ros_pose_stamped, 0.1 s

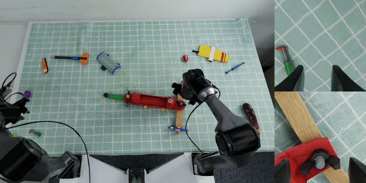R 283 -230 101, -2 -8 -100, -61 -79 8, 59. L 210 492 135, 14 0 -99, 77 -62 11, 27. Camera 6 0 928, 36 -1 -93, -2 -100 0
right_pose: {position: {x: 0.2827, y: -0.2300, z: 0.1012}, orientation: {x: 0.945, y: -0.323, z: 0.006, w: 0.042}}
right_gripper: {position: 0.0589}
left_pose: {position: {x: 0.2096, y: 0.4917, z: 0.1345}, orientation: {x: 0.899, y: 0.432, z: 0.061, w: 0.031}}
left_gripper: {position: 0.0267}

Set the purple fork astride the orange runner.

right_pose: {position: {x: 0.2829, y: -0.2299, z: 0.1012}, orientation: {x: 0.945, y: -0.323, z: 0.005, w: 0.042}}
right_gripper: {position: 0.0591}
left_pose: {position: {x: 0.1850, y: 0.4958, z: 0.1061}, orientation: {x: 0.875, y: 0.483, z: 0.020, w: 0.034}}
left_gripper: {position: 0.0260}
